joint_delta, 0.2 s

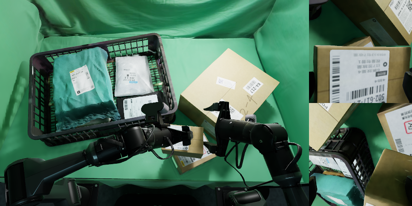R joints 11 61 -55 24 62 93, 222 -164 230, 35 46 -82, -93 6 -36, 100. L joints -66 87 -77 7 49 -69, 189 -57 227, 28 -52 -81, -5 -85 52, 100. Camera 13 -10 886, 40 3 -92, 4 -100 -2

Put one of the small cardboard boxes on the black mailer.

R561625358505502575500 L578478437456550558500
